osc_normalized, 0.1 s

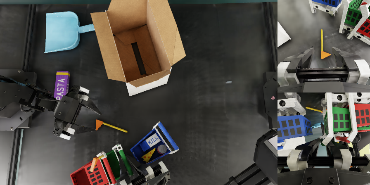R -190 61 125, 71 51 -49, -49 85 17, 11. L -72 166 68, -24 -72 -65, -94 33 -2, 45. Camera -165 8 802, 24 3 -97, 1 -100 -3

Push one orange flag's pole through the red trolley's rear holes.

[0.000, 0.000, 0.000, 0.000, 0.000, 0.000, 1.00, -0.001, 0.000, -0.034, 0.000, 0.000, 0.000, -0.35]
